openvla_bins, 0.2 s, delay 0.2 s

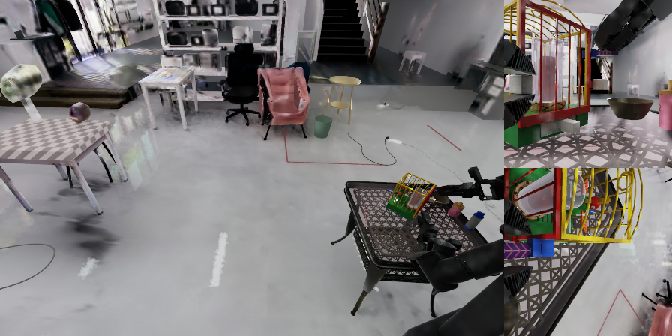R 1081 131 1331, -50 12 85, 76 -42 50, 35. L 942 262 1285, 33 -56 76, 0 81 59, 22. Camera 1055, 0 -81 -59

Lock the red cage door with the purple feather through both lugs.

128 128 128 128 128 128 97 128 128 128 128 128 128 123
